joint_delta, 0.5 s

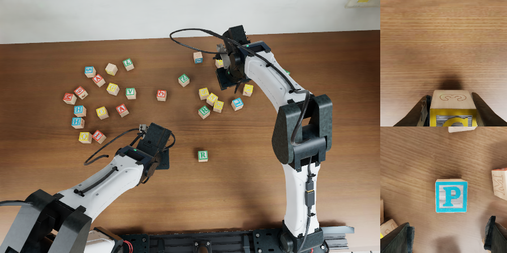R joints 14 135 114 -52 1 -2, 514 -125 60, 28 6 -96, 27 -96 1, 57. L joints -29 90 39 -22 -8 -27, 265 128 24, 31 -1 -95, 0 -100 1, 29. Camera 69 24 793, 36 -1 -93, -4 -100 -1

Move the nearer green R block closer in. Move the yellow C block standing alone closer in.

R493503528491489487501 L493508495496488491489
